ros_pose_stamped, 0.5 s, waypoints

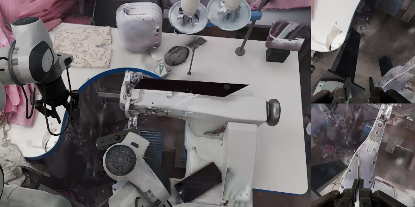R 233 139 128, 11 10 -99, 67 -74 0, 6. L 292 386 167, -34 -28 -90, 68 -73 -3, 35. Camera 91 -32 1200, 33 15 -93, 42 -91 0
right_pose: {position: {x: 0.2334, y: 0.1395, z: 0.1284}, orientation: {x: -0.931, y: -0.356, z: -0.068, w: 0.026}}
right_gripper: {position: 0.0060}
left_pose: {position: {x: 0.2919, y: 0.3857, z: 0.1670}, orientation: {x: 0.905, y: 0.360, z: -0.216, w: 0.071}}
left_gripper: {position: 0.0353}

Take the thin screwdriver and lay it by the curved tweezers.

right_pose: {position: {x: 0.2416, y: 0.2244, z: 0.1297}, orientation: {x: -0.894, y: -0.436, z: -0.092, w: 0.047}}
right_gripper: {position: 0.0003}
left_pose: {position: {x: 0.2953, y: 0.3285, z: 0.1722}, orientation: {x: 0.866, y: 0.451, z: -0.193, w: 0.103}}
left_gripper: {position: 0.0352}
